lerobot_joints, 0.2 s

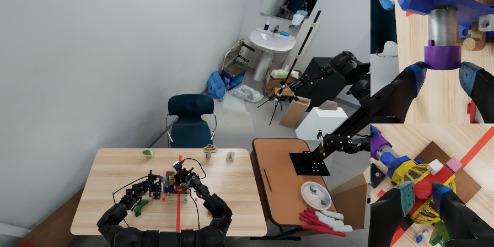R joints 42 22 -47 83 45 2 -57, 387 -10 189, 46 45 -76, 66 -75 -5, 16. L joints -33 -43 56 76 19 -24 -2, 384 111 125, 59 -48 -65, -72 5 -69, 35. Camera -68 -62 1273, 62 0 -78, -1 -100 -1
{"right_j1.pos": 41.7, "right_j2.pos": 21.9, "right_j3.pos": -47.1, "right_j4.pos": 83.3, "right_j5.pos": 45.3, "right_j6.pos": 1.6, "right_j7.pos": -57.2, "right_grip.pos": 17, "left_j1.pos": -33.4, "left_j2.pos": -43.4, "left_j3.pos": 55.8, "left_j4.pos": 75.7, "left_j5.pos": 19.3, "left_j6.pos": -24.0, "left_j7.pos": -2.4, "left_grip.pos": 38}

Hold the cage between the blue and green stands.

{"right_j1.pos": 41.5, "right_j2.pos": 21.8, "right_j3.pos": -46.9, "right_j4.pos": 83.5, "right_j5.pos": 45.5, "right_j6.pos": 1.6, "right_j7.pos": -56.6, "right_grip.pos": 0, "left_j1.pos": -33.7, "left_j2.pos": -42.1, "left_j3.pos": 56.4, "left_j4.pos": 76.5, "left_j5.pos": 19.1, "left_j6.pos": -24.5, "left_j7.pos": -2.9, "left_grip.pos": 0}
